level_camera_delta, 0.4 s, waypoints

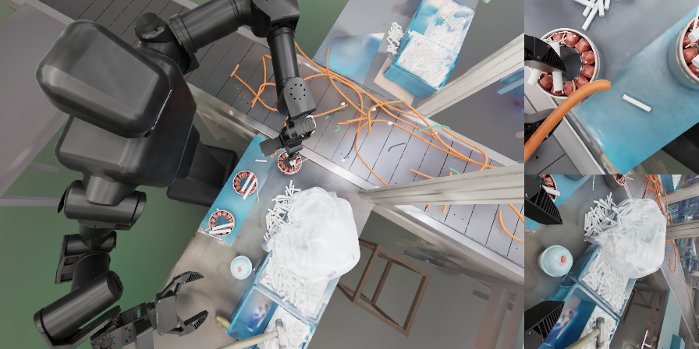R -160 594 -253, 82 56 15, 18 0 -98, 94. L 110 752 242, -1 100 1, -36 -1 93, 50. Camera 825, 0 98 18, 100 0 0

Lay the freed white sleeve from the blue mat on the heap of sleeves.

L500478498499500500499
